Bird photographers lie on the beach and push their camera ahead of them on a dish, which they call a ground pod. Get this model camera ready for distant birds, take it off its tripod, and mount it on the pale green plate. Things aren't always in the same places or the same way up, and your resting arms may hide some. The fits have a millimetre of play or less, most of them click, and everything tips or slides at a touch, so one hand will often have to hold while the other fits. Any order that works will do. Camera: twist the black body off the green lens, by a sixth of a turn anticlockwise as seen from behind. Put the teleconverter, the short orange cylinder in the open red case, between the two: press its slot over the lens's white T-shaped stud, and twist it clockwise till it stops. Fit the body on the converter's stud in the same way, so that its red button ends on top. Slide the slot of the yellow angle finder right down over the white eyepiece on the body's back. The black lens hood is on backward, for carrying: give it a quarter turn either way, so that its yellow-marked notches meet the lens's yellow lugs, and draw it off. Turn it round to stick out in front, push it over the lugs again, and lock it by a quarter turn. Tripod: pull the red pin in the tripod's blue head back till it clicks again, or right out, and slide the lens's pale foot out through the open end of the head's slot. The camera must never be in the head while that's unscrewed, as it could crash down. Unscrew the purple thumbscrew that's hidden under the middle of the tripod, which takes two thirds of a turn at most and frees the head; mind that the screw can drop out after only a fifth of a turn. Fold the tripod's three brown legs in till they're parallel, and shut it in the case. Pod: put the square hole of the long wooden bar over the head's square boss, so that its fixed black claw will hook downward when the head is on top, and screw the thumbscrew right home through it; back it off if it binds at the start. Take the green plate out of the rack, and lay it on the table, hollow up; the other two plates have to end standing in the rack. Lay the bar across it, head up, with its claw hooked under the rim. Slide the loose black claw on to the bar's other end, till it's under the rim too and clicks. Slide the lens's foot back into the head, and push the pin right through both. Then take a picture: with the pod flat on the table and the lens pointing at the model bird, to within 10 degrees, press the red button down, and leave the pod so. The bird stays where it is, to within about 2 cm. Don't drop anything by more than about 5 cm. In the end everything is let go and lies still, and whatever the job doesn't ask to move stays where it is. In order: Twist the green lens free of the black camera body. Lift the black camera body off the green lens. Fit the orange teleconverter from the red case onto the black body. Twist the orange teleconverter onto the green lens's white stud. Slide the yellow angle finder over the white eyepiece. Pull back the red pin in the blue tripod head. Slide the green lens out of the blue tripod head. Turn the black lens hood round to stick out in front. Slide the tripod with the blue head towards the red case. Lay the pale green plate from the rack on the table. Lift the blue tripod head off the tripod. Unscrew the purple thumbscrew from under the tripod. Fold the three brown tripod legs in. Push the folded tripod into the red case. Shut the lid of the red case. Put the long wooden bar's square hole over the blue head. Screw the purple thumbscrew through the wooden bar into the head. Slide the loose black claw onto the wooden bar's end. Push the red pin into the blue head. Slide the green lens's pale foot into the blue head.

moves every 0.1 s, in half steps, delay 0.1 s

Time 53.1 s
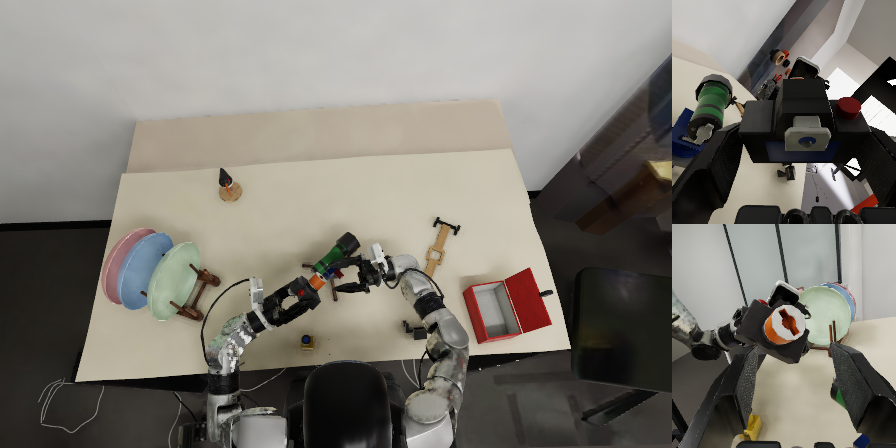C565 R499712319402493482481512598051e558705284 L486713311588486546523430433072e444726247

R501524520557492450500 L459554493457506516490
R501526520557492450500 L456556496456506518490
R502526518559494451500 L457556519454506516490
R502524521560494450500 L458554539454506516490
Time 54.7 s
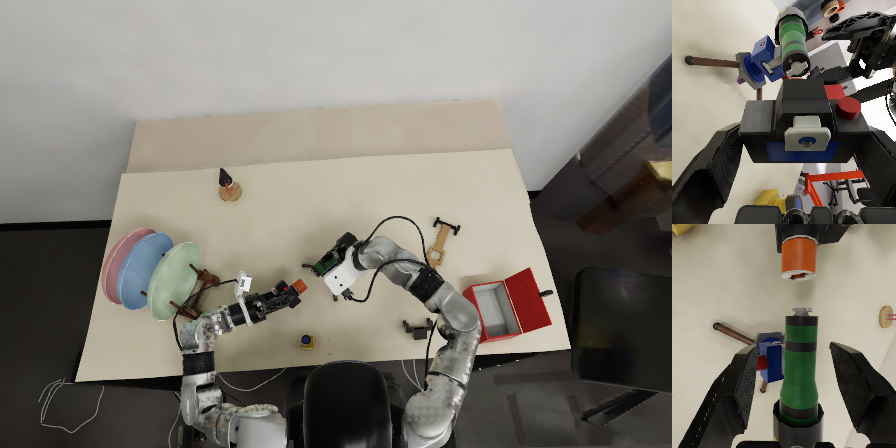C565 R498723327441580511443449565051e558685290 L476728314591517539532413463072e436718255

R501492506
R501494506
R502496504
R502498504
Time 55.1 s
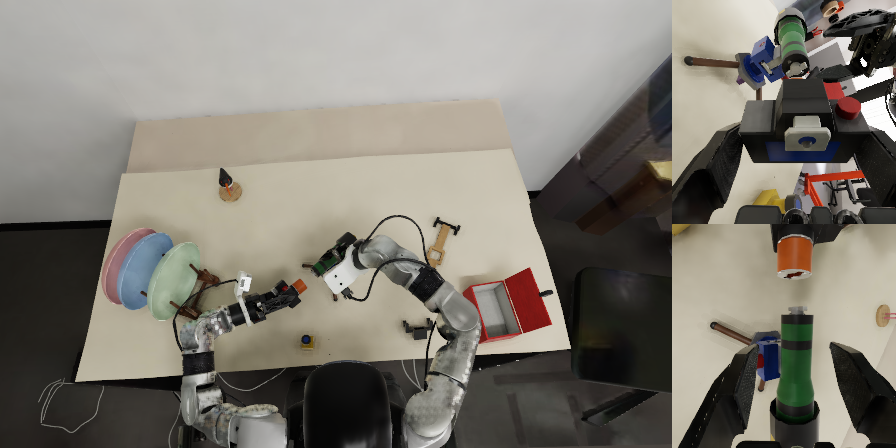C565 R498723328441580512444449565051e558685290 L476728314591517539532413463072e436718255

hold
hold
hold
hold
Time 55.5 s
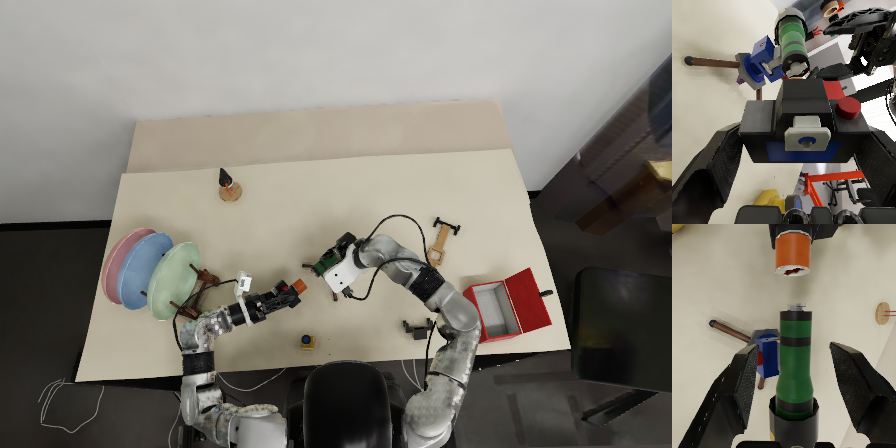C565 R498722328441580512444449565051e557685290 L476728314591517539532413463072e436718255

R489512502
R481522506502502501500
R479528509
R485530507
R488526506
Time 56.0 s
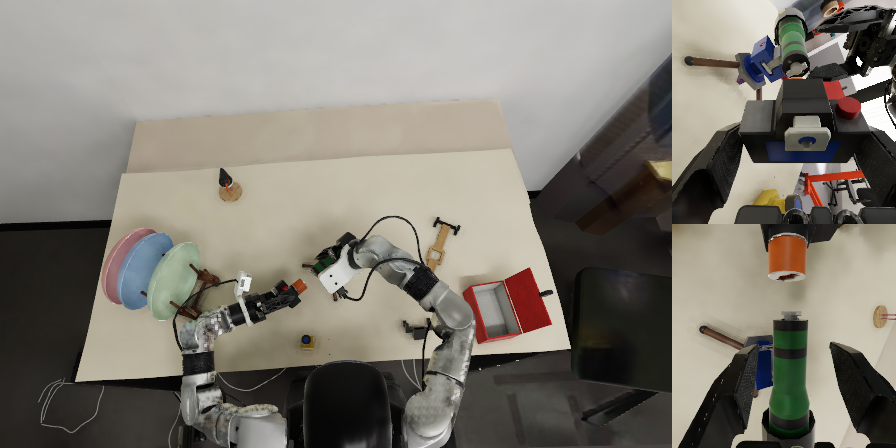C565 R494725329440579513445447564051e555686291 L476728314591517539532413463072e436718255

R491522506
R490522503
R492522501
R490522500
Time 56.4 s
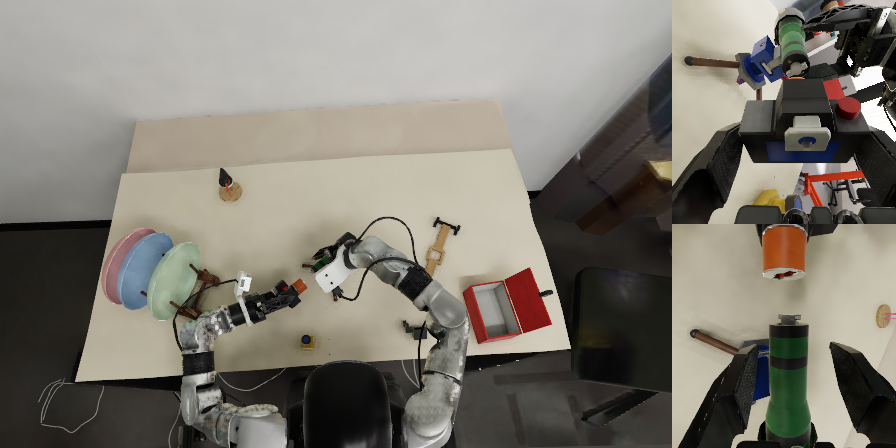C565 R493728330440579514445447565051e553687292 L476728314591517539532413463072e436718255

R493518500
R496514499
R501510498
R501510498497500500460
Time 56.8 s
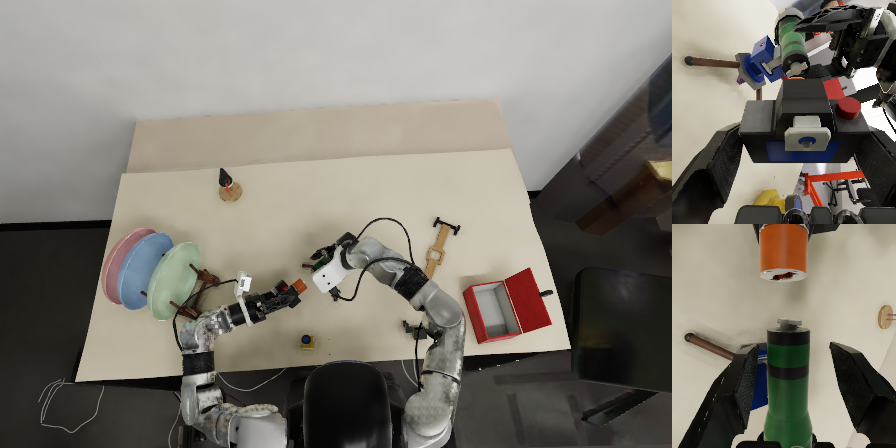C565 R492729331440579514445447565051e552688292 L476728314591517539532413463072e436718255

R500508497497500500460
R500508497497500500463
R500506497498500499471
R500506497498500499471
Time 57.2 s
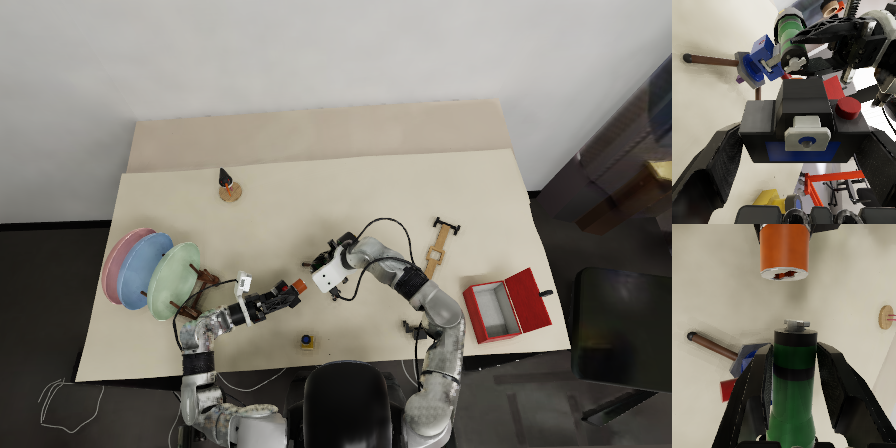C565 R492729331440579514445447565030e552689292 L476728314591517539532413463072e436718255

R501506498498500499471
R501506498
R501504498
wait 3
L504500508
L508498516
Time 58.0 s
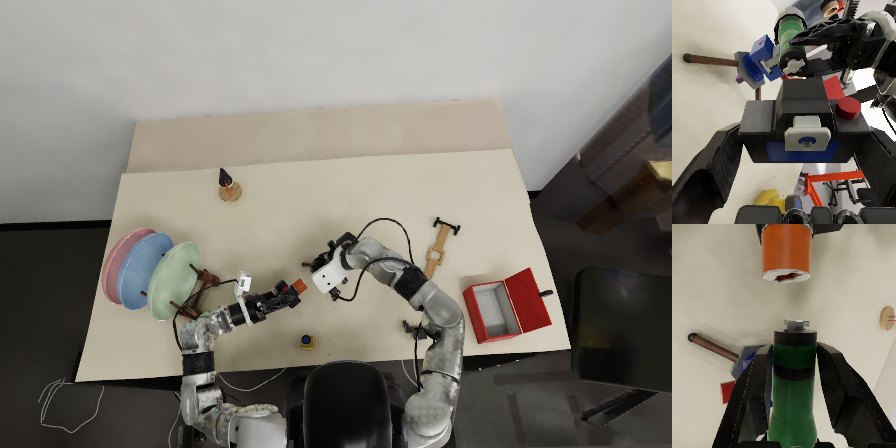C565 R491730331440579513445448565030e552689292 L476728314590517539533413463072e436718256

L512498518
L510504510
L509506509499504502490
L510504510
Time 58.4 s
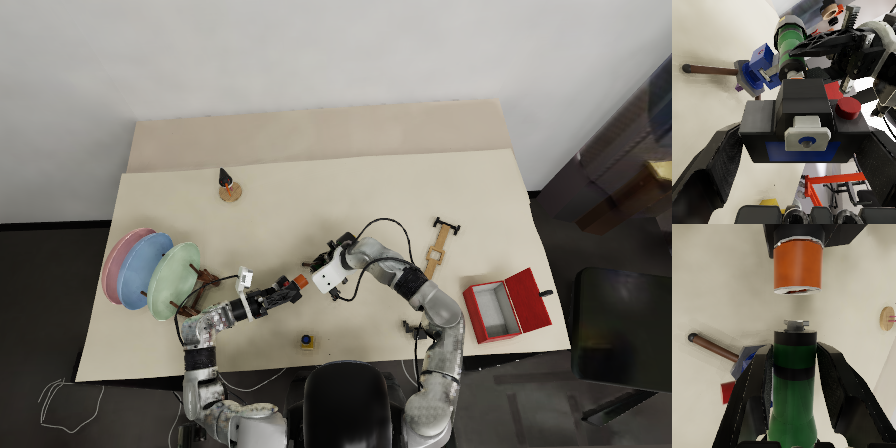C565 R491730331440579513445448565030e552689292 L477727317590517539533413463072e437717258

L512502514
L512502514
L510502510
L508502503
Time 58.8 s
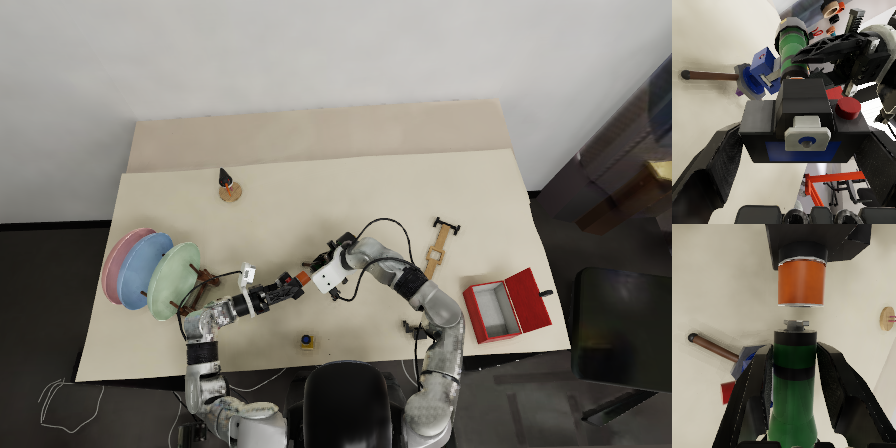C565 R491730330440579513445448565030e552689292 L478727319591517538532413463072e437717260

L506504502
L504502501
L504502501
L504502501
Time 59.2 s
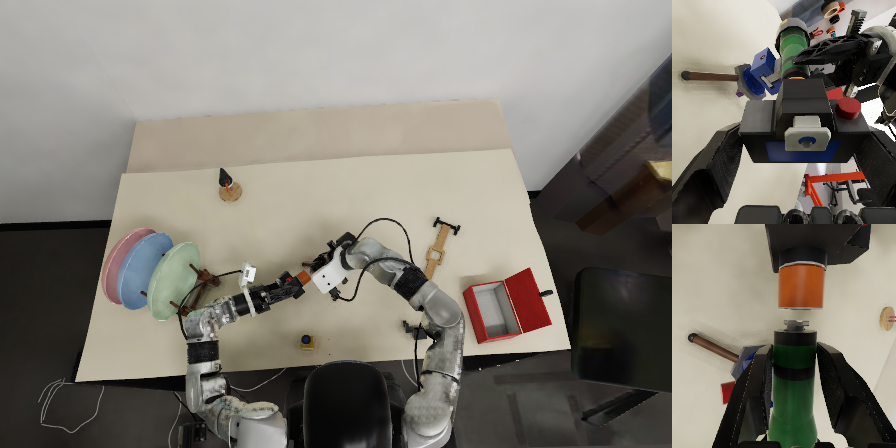C565 R491730330440579513445448565030e552689292 L478728319591518538533413463072e438717260

L504500501
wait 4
L503502500
L504502501501500498490
hold
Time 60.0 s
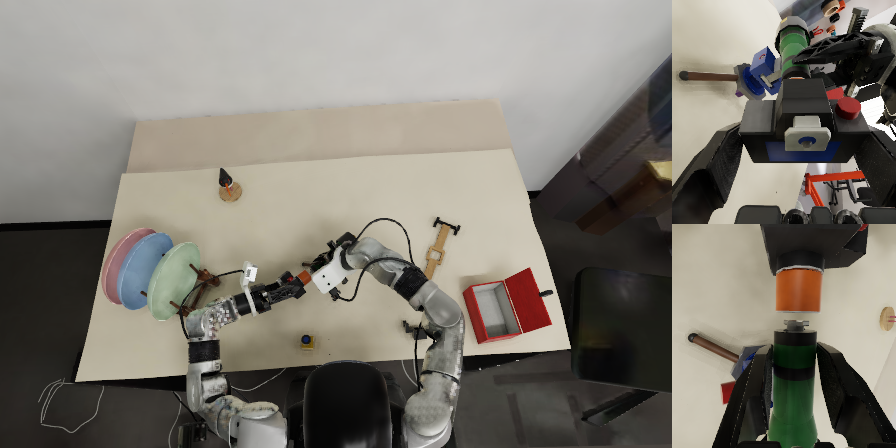C565 R491730330440579513445448565030e552689292 L479728320591518538532413462072e438717261

hold
L503502502
L507502505
L507502507
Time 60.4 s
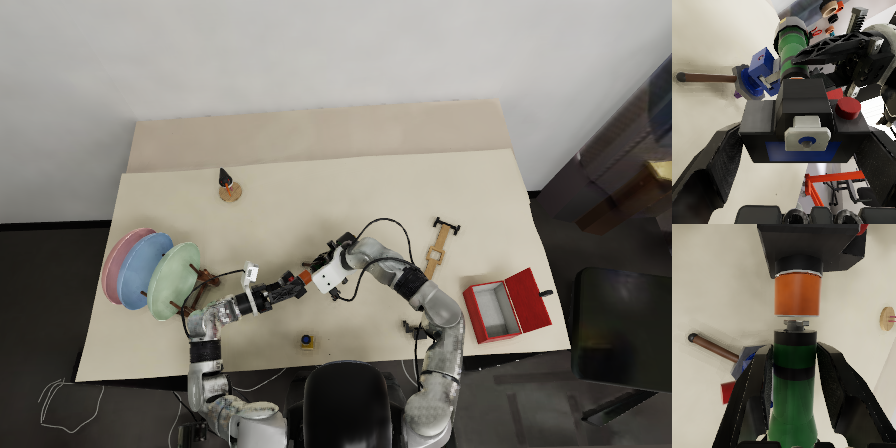C565 R491730330440579513445447565030e552689292 L480728320591516537531413462072e438718261

L507502510
L507502510
L509502509
L505502506
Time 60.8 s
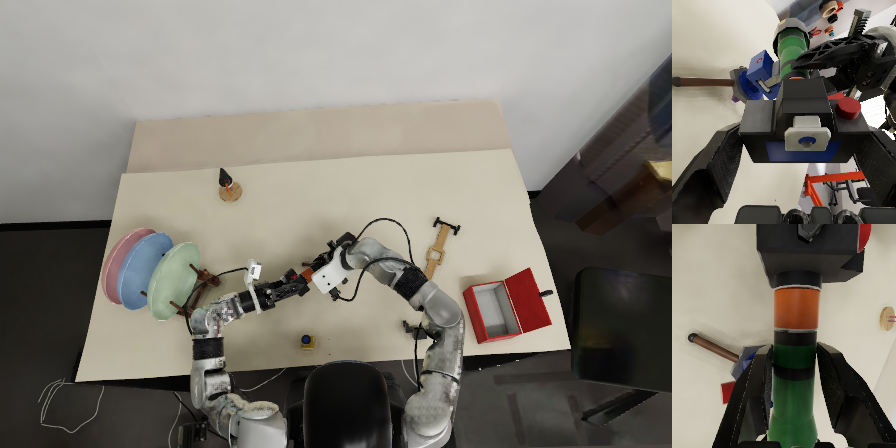C565 R492730331440579513445447565030e552689292 L481728321591517538532413462072e439718262

L505502503
hold
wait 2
L500500503512500511490
L500500503523500519490
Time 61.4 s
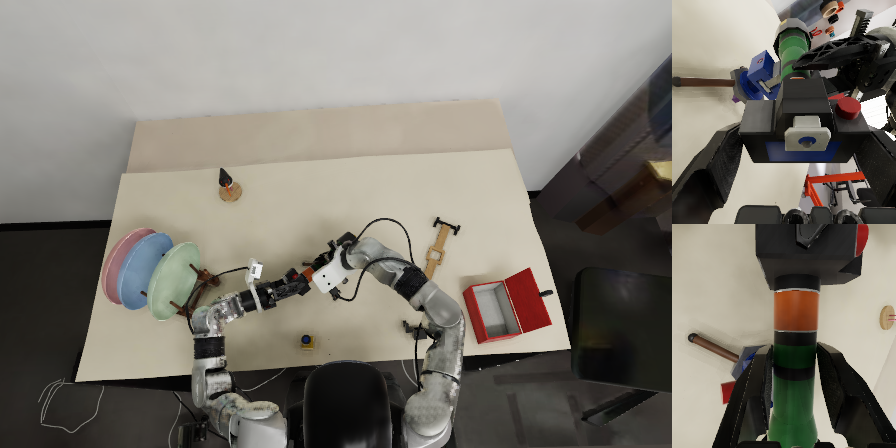C565 R492730331440579514445447565030e552689292 L482728322591517538533414461072e439718262

L499500502532500528490
L499498502534500529490
L499498502535500530490
L499498502535500530490
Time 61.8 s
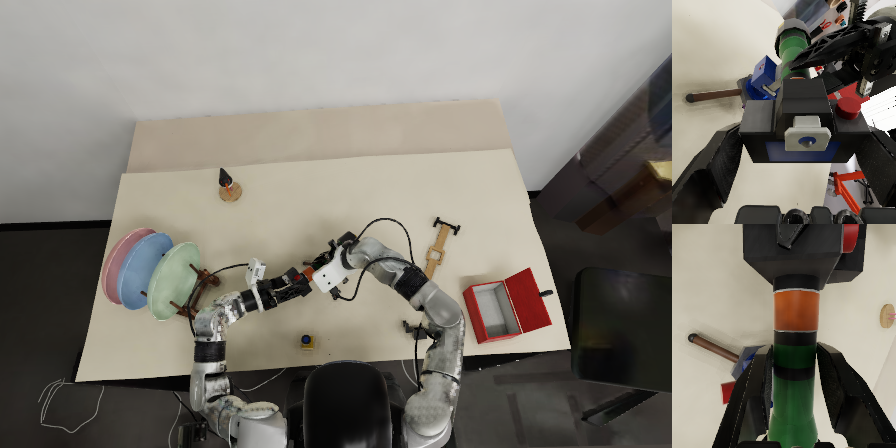C565 R492730331440579514446447565030e552689292 L482728322588524541545428447072e438718260

L499498502535500530490
L498496503535500530490
L498496503537500531490
L499496502537500531490
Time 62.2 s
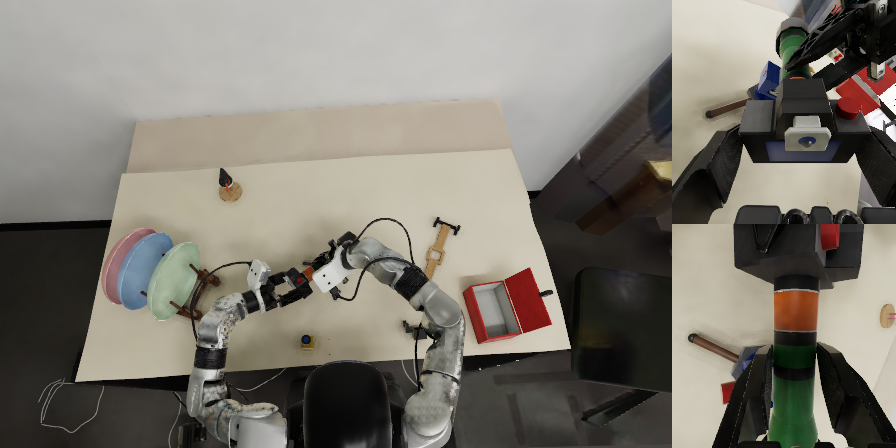C565 R492730331440579514446447565030e552689292 L482728322584530546555448434072e437718257

L498496503538500529490
L498496503536500528490
L498496503535498530490
L498494503537498531490
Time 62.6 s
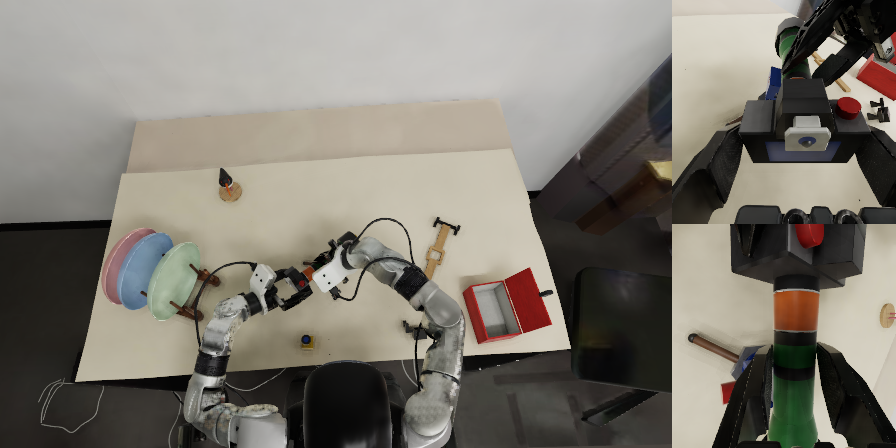C565 R492730331440579514446447565030e552689292 L482728322579533552561472426072e436718255

L499494502537500531490
L499494502538500529490
L499494502538500529490
L499494502538500529490
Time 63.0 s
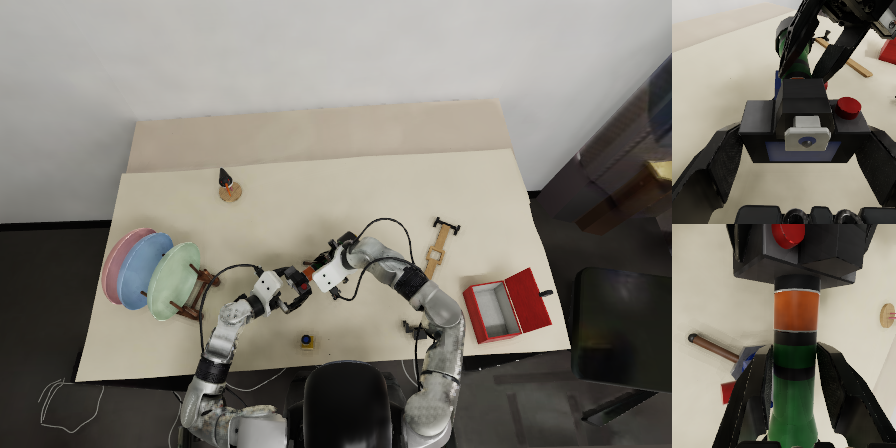C565 R492730331440579514446447565030e552689292 L482728322573535559563498423072e436718252

L499494502527500521490
L499494502515500510490
L497494500500500500490
L494494498493500493490
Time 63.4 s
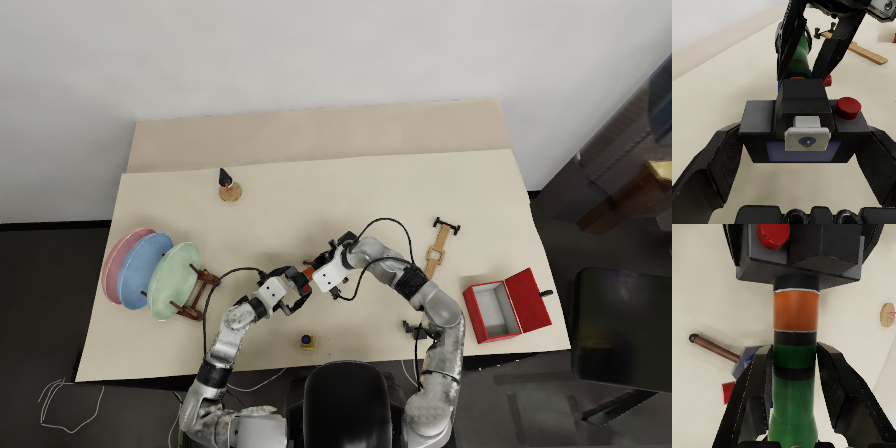C565 R492730331440579514446447566030e552689292 L482728322571535562563509423072e435718251

L494496498493500493490
L494494501496498495490
L493496503
L493496503
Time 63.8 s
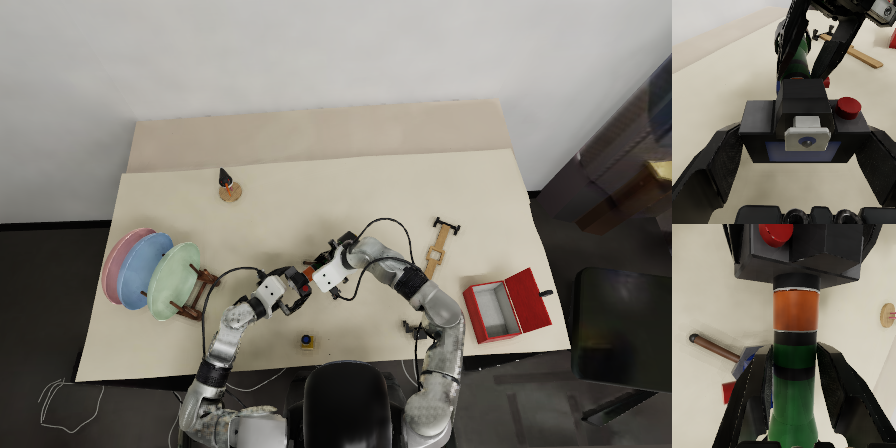C565 R492730331440579514446448566030e552689292 L482728322572535560563504423072e435718251

L494496501
L493496503
L496496502
L497496500
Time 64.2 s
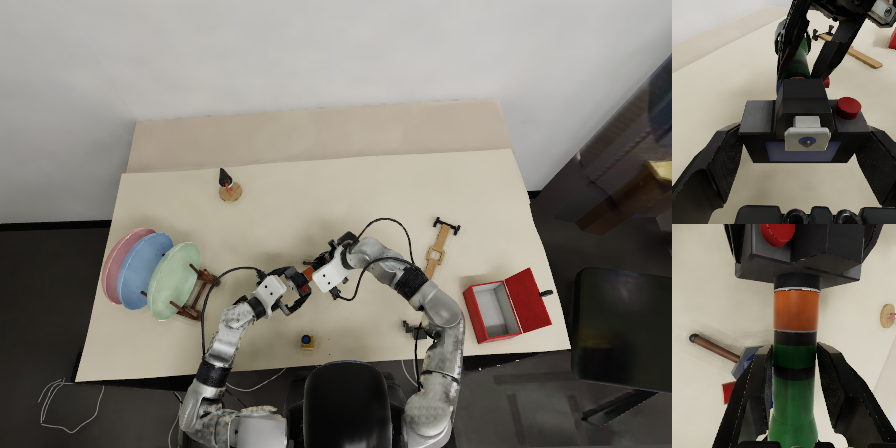C565 R492730331440579514446448565030e552689292 L482728322572535560563504422072e435718251

L497496500
hold
hold
hold
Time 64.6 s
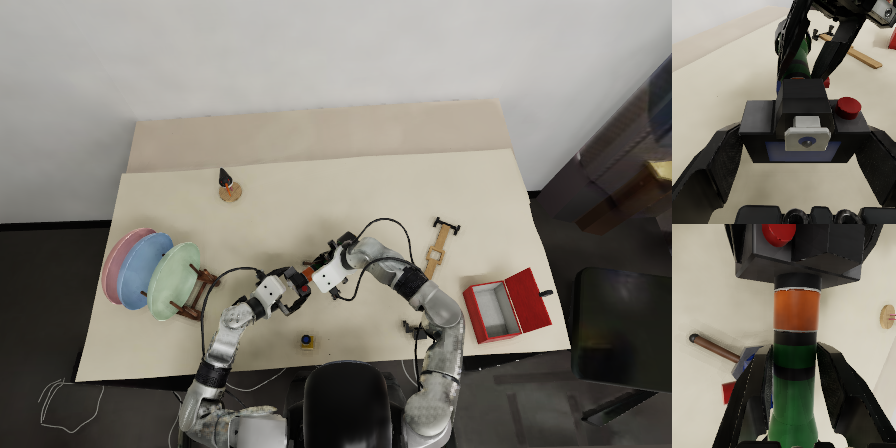C565 R492730331440579514445448565030e552689292 L481728322572535560563504423072e435718251

L499498502502500501514
L499498502502500501513
L499498502502500501511
L502510497
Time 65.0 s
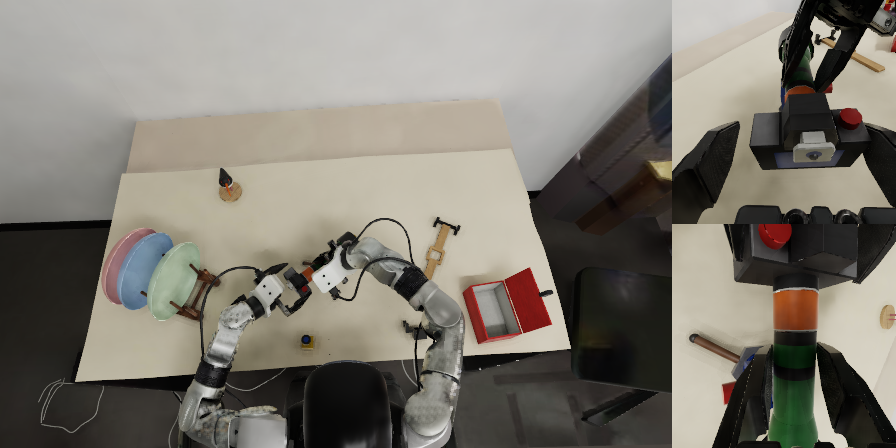C565 R492730331440579514445448565030e552689292 L481726323571533562564506423084e435718251

L502510497
L502510497
L502506497
L481496482
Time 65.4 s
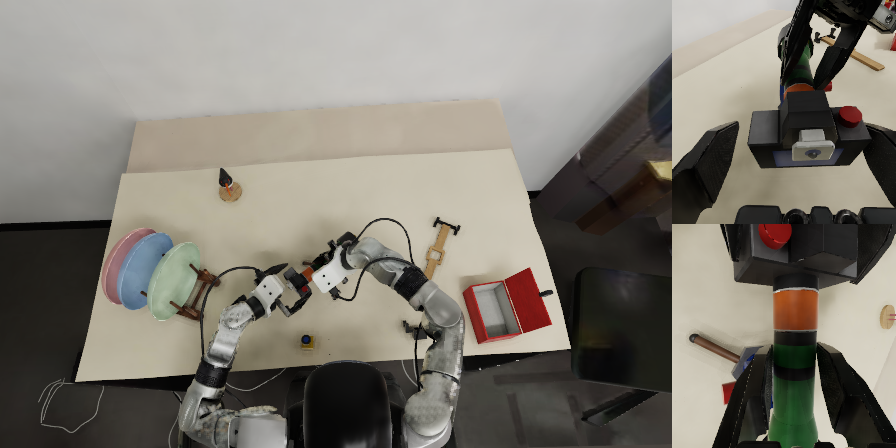C565 R492730331440579514445448565030e552689292 L481727322571534561564505423084e434718250

L463488466
L461488455498514499465
L474492454501526498465
L478514455500538500478
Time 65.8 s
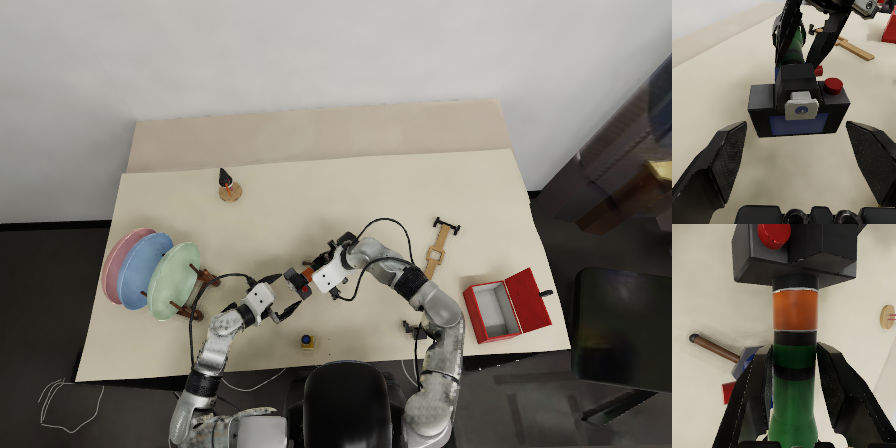C565 R492730331440579513445448565030e552689292 L476727315575536555558504418054e432716246

L476534451496544502495
L467548447495546507500
L462556439493548510500
L470558432494548513500
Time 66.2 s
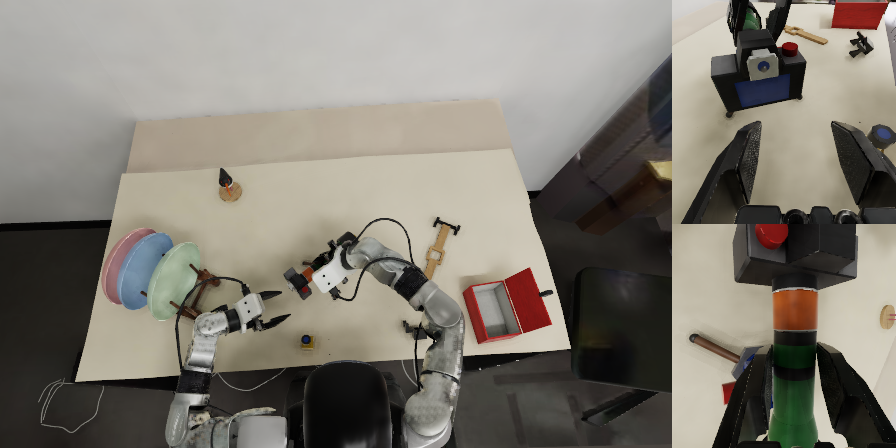C565 R492730331440579513445448565030e552689292 L472733306587539531533503406049e431715245

L479560429494548515500
L517560424491548516500
L548558421490546517500
L544538445492532511500e496494502
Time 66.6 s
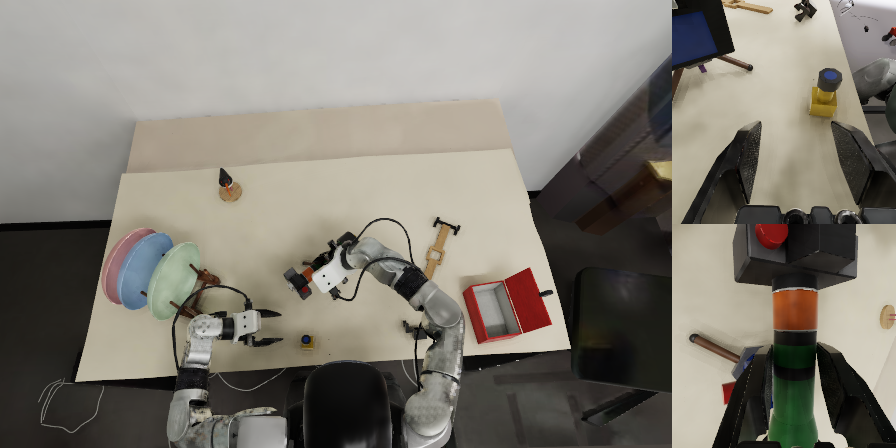C565 R492730331440579513445448565030e552689292 L473743294588548504505500400049e432715247

L524518470497516505500e493490503
L506506492
L506500499
hold
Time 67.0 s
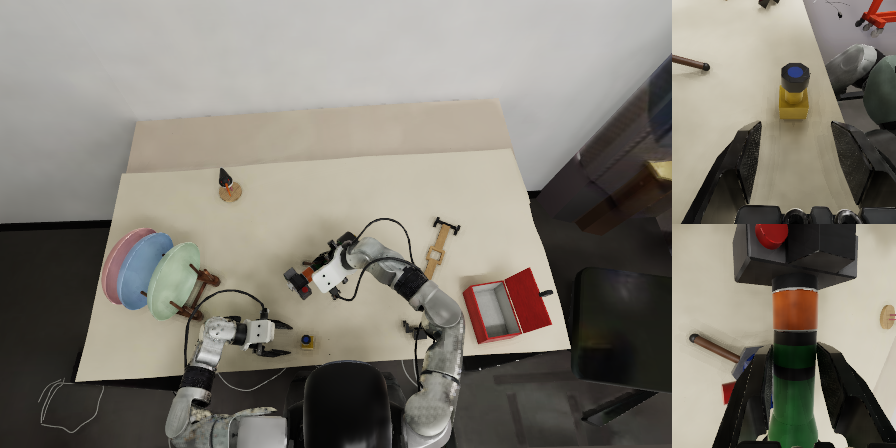C565 R492730331440579513445448565030e552689292 L476746290586550497497499400049e431714247

hold
hold
hold
hold
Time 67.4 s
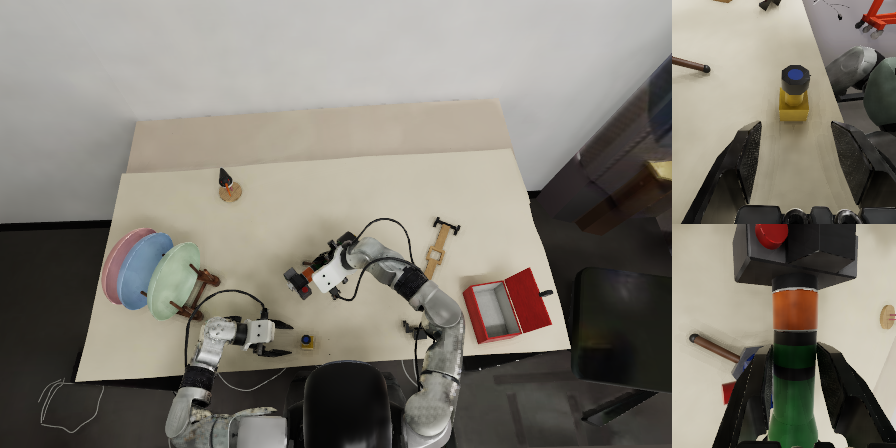C565 R492730331440579513445448565030e552689292 L476745290587550497497499400049e431714247

hold
L508514499
L520526499502502501500
L536534498
L546534498
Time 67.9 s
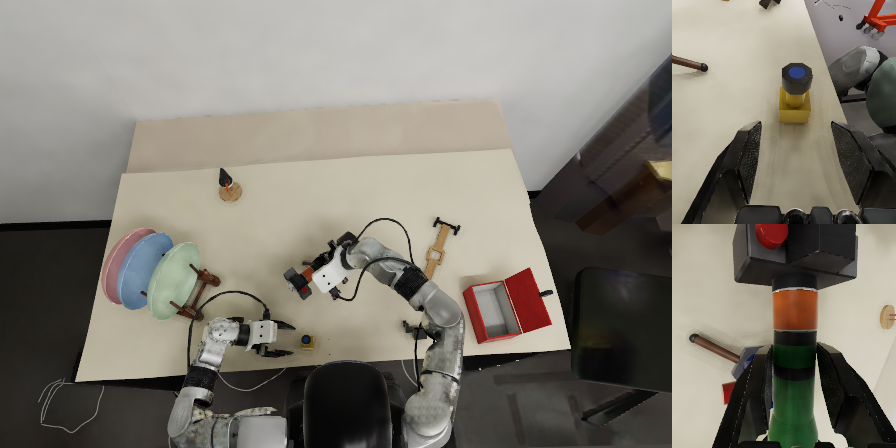C565 R492730331440579513445448565030e552689292 L479748290587549497497499400049e433716247

L547530496
L544526497
L528516498e504504508
L517508497e501498506
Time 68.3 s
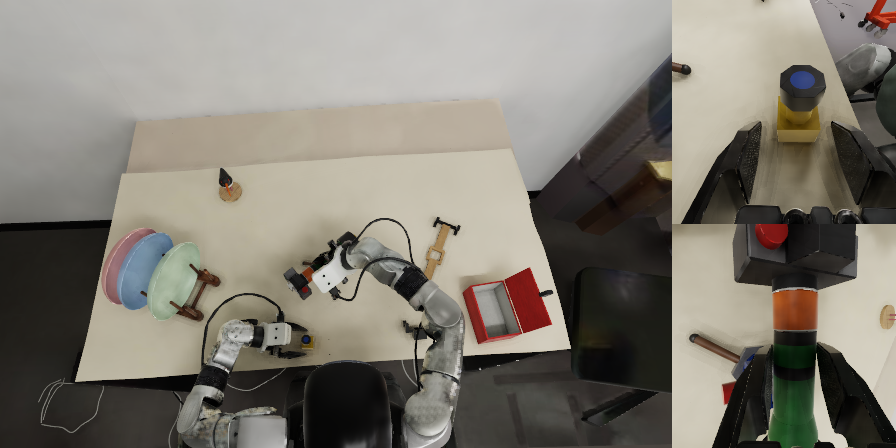C565 R492730331440579513445448565030e552689292 L485753290587550497497499400049e435718248

L507502497500502500460
L507498497500500497460
L506498499501502498466
L506498499501502498474
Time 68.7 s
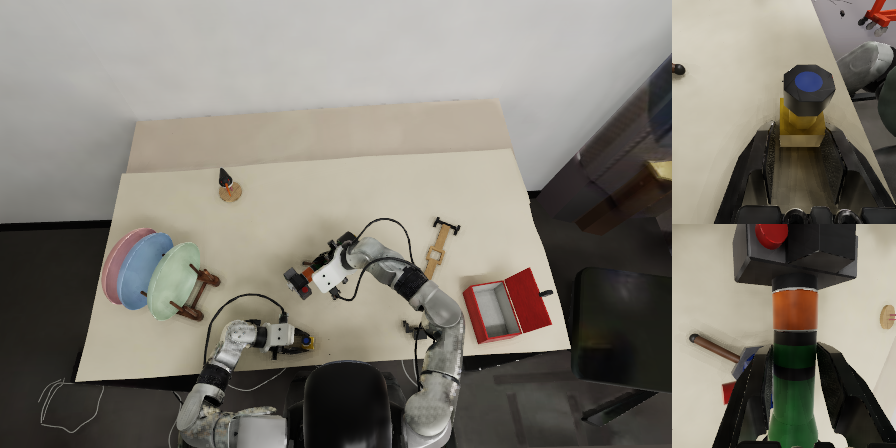C565 R492730331440579513445448565030e552689292 L486753290586550497497499400028e435718248

L504498498501502498473
L503498500500500500473
L502474501
L499450502500496500490
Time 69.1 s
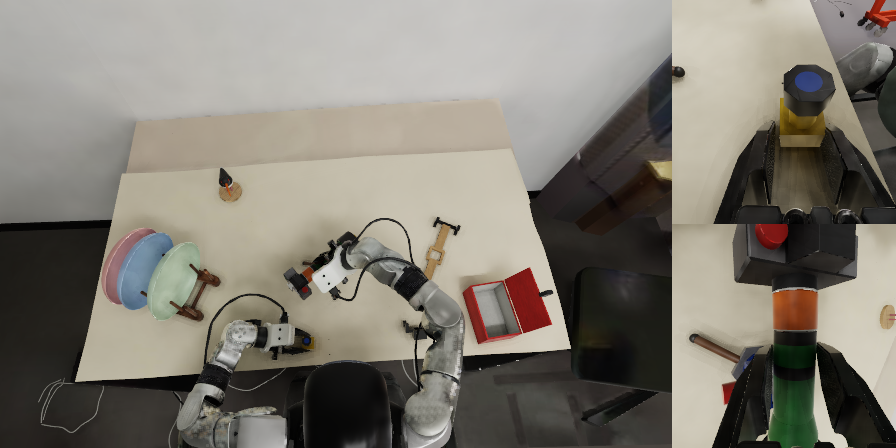C565 R492730331440579513445448565030e552689292 L486752289586550496496499400028e434717248

L491418513501482498490
L485398521503468500490
L481378526504456498490
L479368529506450499490
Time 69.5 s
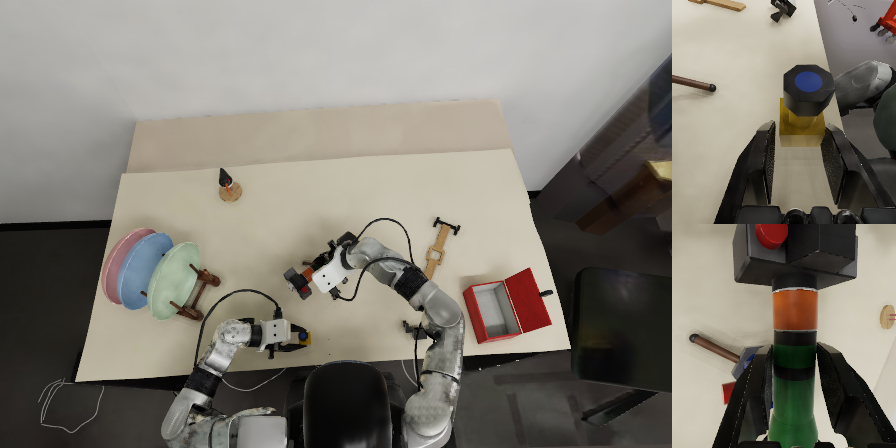C565 R492730331440579513445448565030e552689292 L483738292585551510512499401028e429709244

L478366528506448499490
L476364530504448501490
L475392553507450500490
L474420572506450502490
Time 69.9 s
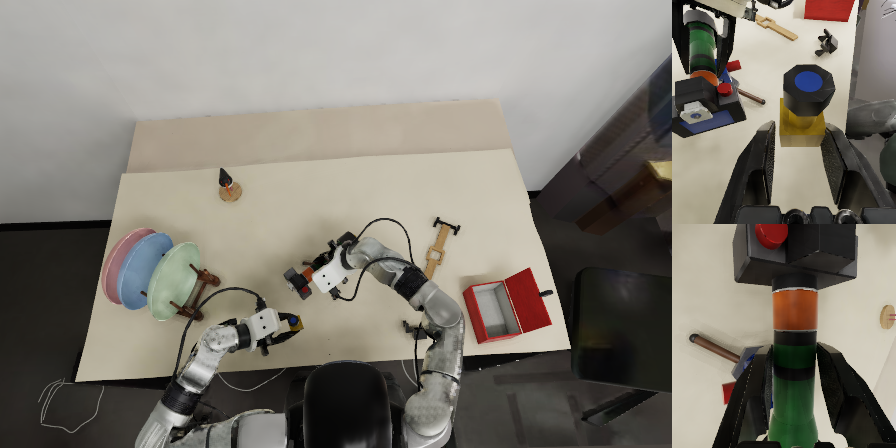C565 R492730331440579513445448565030e552689292 L480716297578551536541502409028e424699242

L470472604504452501490
L466508623499452502490
L471528590494466501490
L478534538490482500490
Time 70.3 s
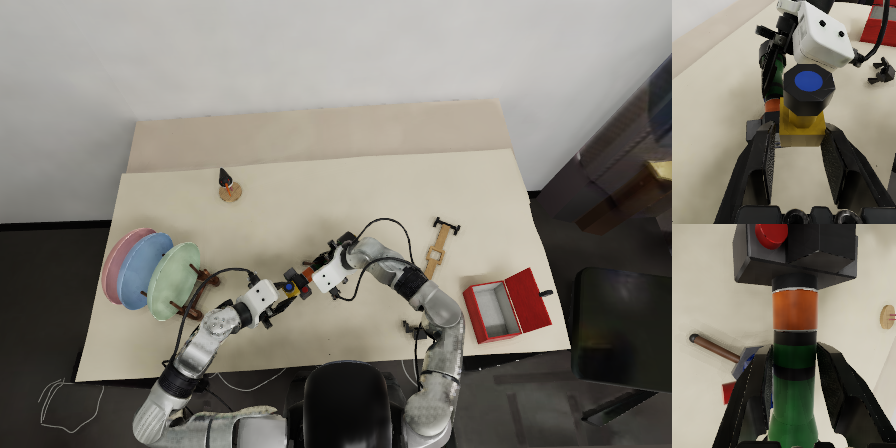C565 R492730331440579513445448565030e552689292 L477711315567549555561506421028e424696249

L483522507492492501490
L489502509
L489496509
L489496509
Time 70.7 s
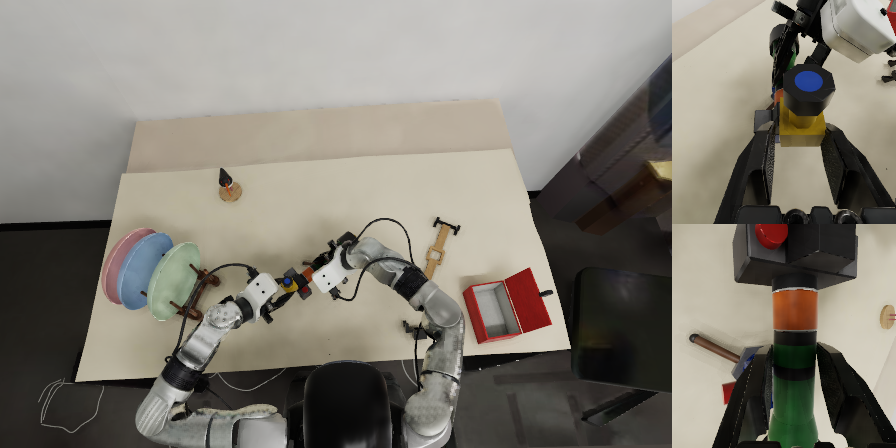C565 R492730331440579513445448565030e552689292 L477715315566551554562502422028e424696251

L491496509
L494496505
L495496504
L496498502
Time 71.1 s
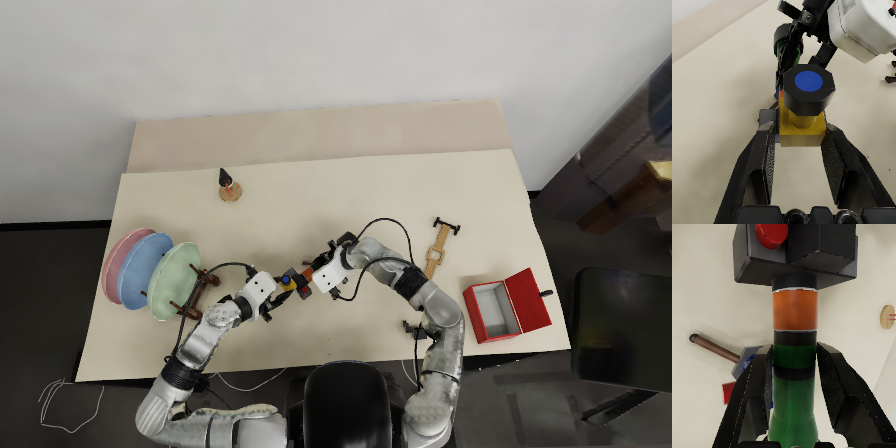C565 R492730331440579513445448565030e552689292 L476714315566551555563503423028e424696251

hold
hold
hold
hold
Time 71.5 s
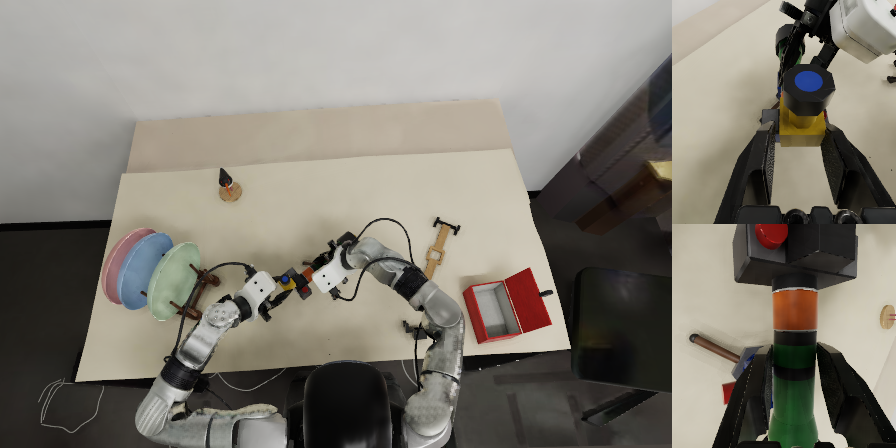C565 R492730331440579513445448565030e552689292 L475714316565552556563503423028e424696251

L498506499504500498490
L497510498
L497510498507500497490
L500508497507500497490
L501510496508500496490
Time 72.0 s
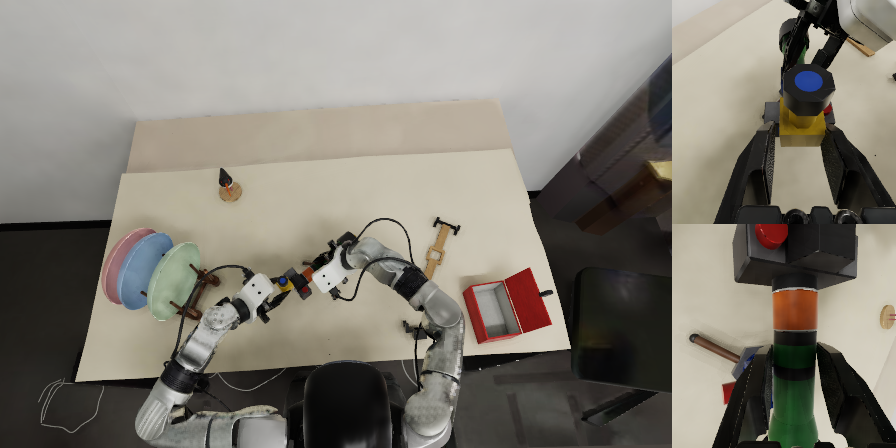C565 R492730331440579513445448565030e552689292 L474717315564550558565504424028e424697249

L502508497510502497490
L504502498507502497490
L506498499
L505498496
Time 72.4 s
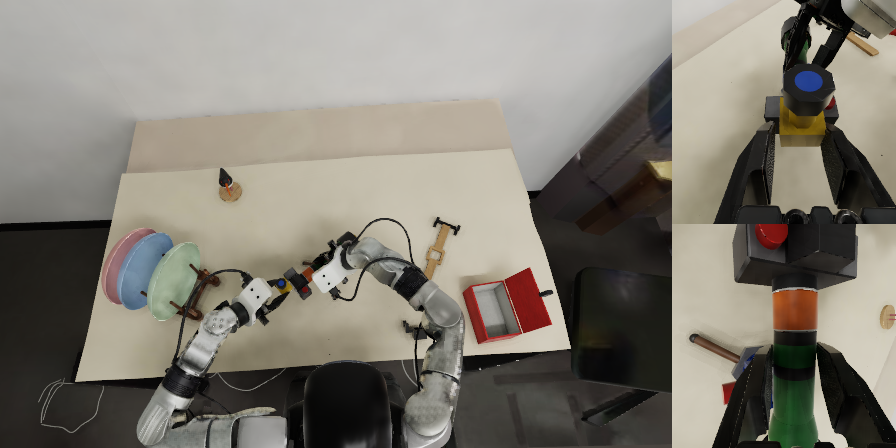C565 R492730331440579513445448565030e552689292 L473718315565548560565506424028e424699247

L505500496
L507498497
L507498497
L505500496
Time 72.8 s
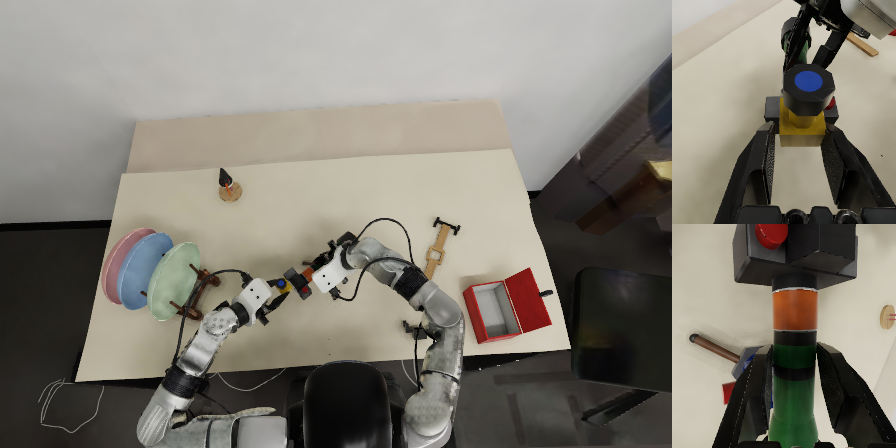C565 R492730331440579513445448565030e552689292 L474718315565547560565506424028e424699247

L504502498
hold
hold
hold
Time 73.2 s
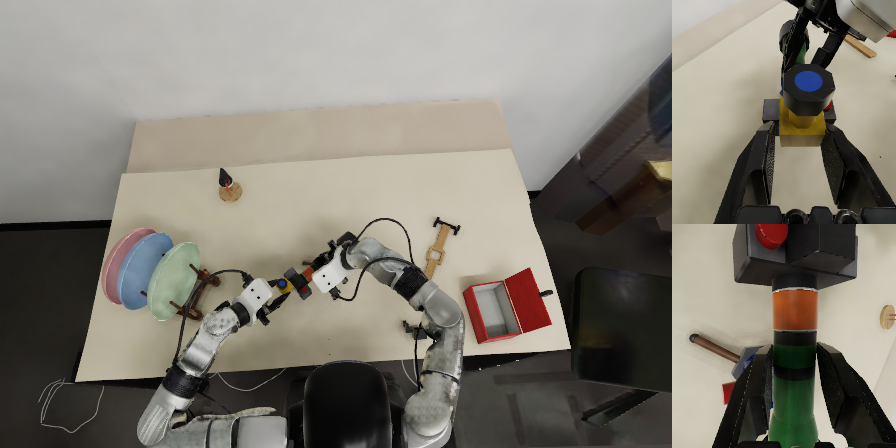C565 R492730331440579513445448565030e552689292 L474718315565547559565506424028e424699247

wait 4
L501502498
L501504498500502500490
hold
hold
L499504502
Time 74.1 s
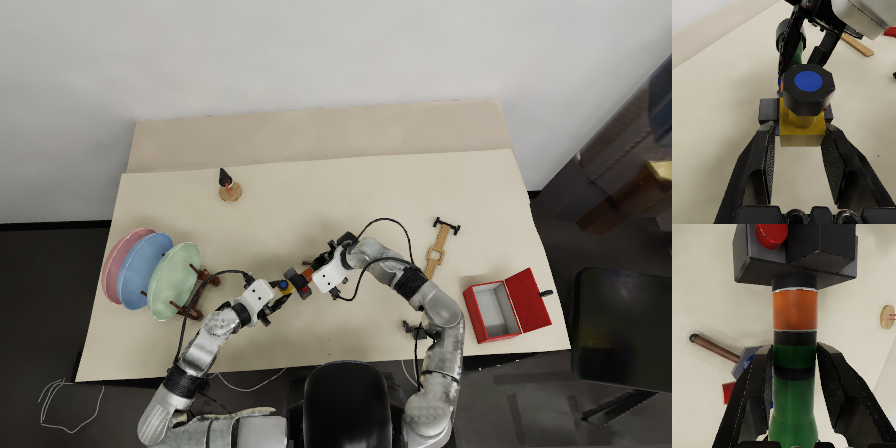C565 R492730331440579513445448565030e552689292 L475718314566547558564506423028e424700247

L498510503
L499514502
L499514502
L497510500
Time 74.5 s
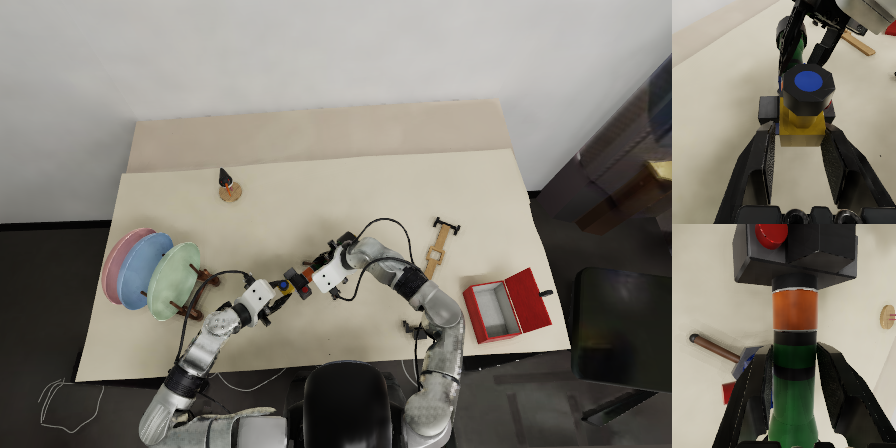C565 R492730331440579513445448565030e552689292 L475720315566547559564506423028e425701247

L497506500
hold
hold
hold
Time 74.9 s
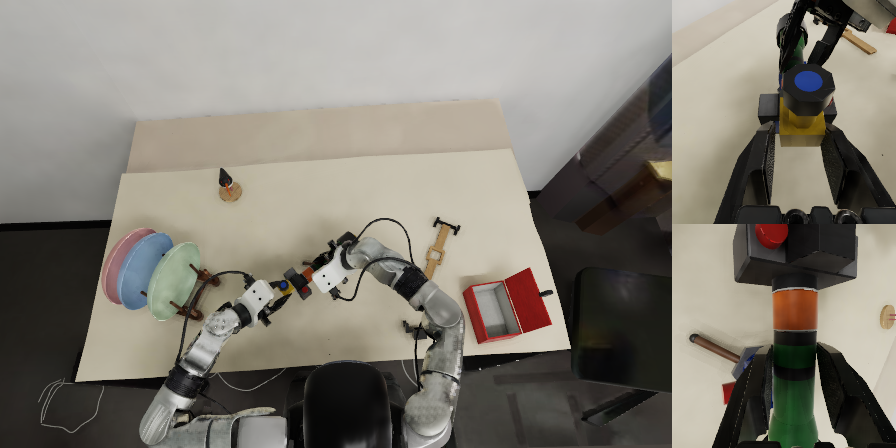C565 R492730331440579513445448565030e552689292 L474720315566547559564506423028e425701247

L500508500
L500514500
L500514500
L499514502
L499516502
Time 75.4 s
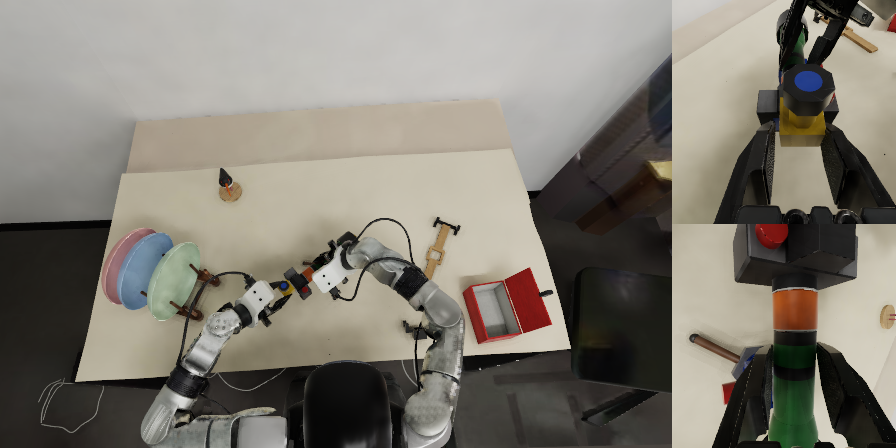C565 R492730331440579514445448565030e552689292 L474722315566546559564506423028e425702246

L500516500
L500510500
L498506499
L498506499
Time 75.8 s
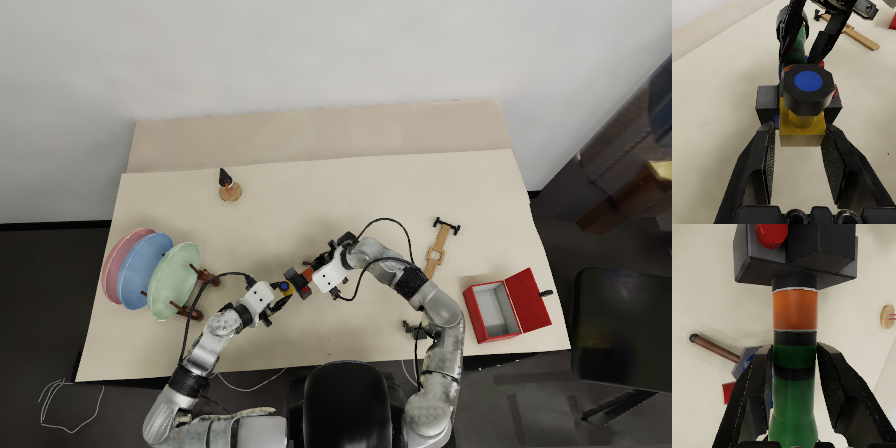C565 R492730331440579514445448565030e552689292 L474724315566546559564506423028e425703246

L500504497
L500504497
L500504497
L500504497
L500504497
L500504497
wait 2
